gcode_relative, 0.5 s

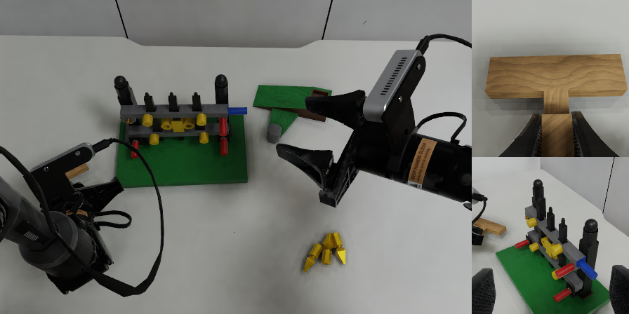R 297 -93 236, 47 83 -29, 87 -49 1, 69. L 291 262 39, 65 40 -64, 53 -85 1, 16. Camera 11 -14 700, 47 0 -89, 1 -100 0

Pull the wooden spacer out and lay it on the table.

T1 G91 G1 X0.0 Y0.0 Z0.0 A0.0 B0.0 C0.0 S70.3
T2 G91 G1 X-0.5 Y1.4 Z-11.6 A0.1 B-0.1 C0.3 S0.0
